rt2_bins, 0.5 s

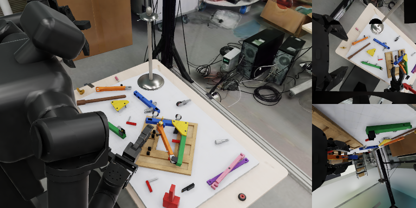R 350 15 83, 87 49 -8, 19 -18 96, 45. L 251 436 216, 10 -22 -97, -83 -56 5, 108. Camera -52 -630 977, 40 59 -70, 83 -56 0

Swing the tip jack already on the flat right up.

0 139 134 128 128 128 128 150 128 128 128 128 128 128 0
